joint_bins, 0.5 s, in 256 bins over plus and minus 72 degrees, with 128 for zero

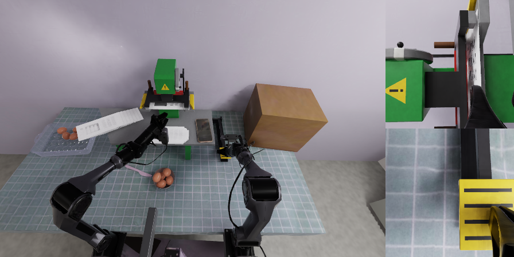R joints 0 99 -61 7 26 -6, 415 -287 83, 46 1 -89, 2 -100 0, 0. L joints -30 96 -71 4 -21 92, 475 53 302, 87 -49 -1, 0 1 -100, 32. Camera -69 -65 893, 63 -2 -78, 0 -100 3

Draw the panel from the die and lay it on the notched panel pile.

128 128 128 128 128 128 0 128 128 128 128 128 128 83
